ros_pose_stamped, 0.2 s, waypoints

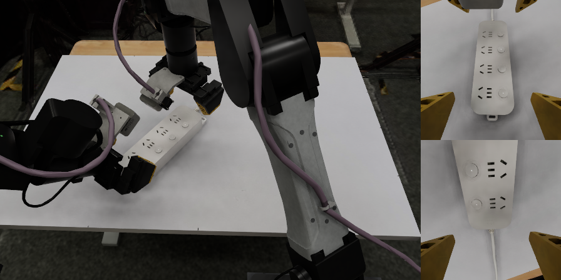R 377 -83 90, 0 -1 -100, 58 82 -1, 94. L 234 15 87, 62 -42 -67, -57 -82 -1, 94. Camera -135 -168 588, 63 5 -78, 4 -100 -3
right_pose: {position: {x: 0.3766, y: -0.0835, z: 0.0896}, orientation: {x: 0.304, y: 0.953, z: -0.003, w: 0.001}}
right_gripper: {position: 0.0940}
left_pose: {position: {x: 0.2336, y: 0.0150, z: 0.0865}, orientation: {x: 0.871, y: -0.273, z: 0.391, w: 0.116}}
left_gripper: {position: 0.0940}

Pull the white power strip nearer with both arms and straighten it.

right_pose: {position: {x: 0.3680, y: -0.0787, z: 0.0628}, orientation: {x: 0.302, y: 0.953, z: -0.002, w: -0.005}}
left_pose: {position: {x: 0.2383, y: 0.0125, z: 0.0594}, orientation: {x: 0.874, y: -0.282, z: 0.379, w: 0.115}}
